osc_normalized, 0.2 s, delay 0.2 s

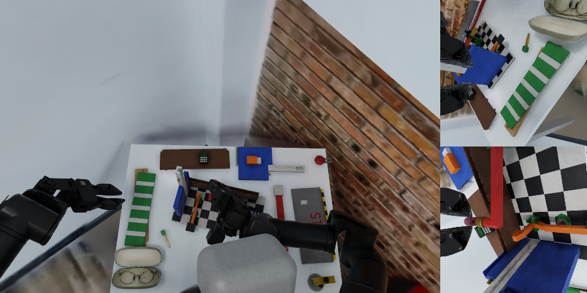R 437 48 127, 65 24 -72, 17 88 45, 13. L 351 350 225, 20 -56 -80, 85 51 -15, 24. Camera 75 47 1248, 41 -1 -91, 1 -100 2

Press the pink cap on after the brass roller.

[-0.022, 0.002, 0.002, 0.000, 0.000, 0.000, 1.00, 0.000, 0.000, 0.000, 0.000, 0.000, 0.000, 0.46]
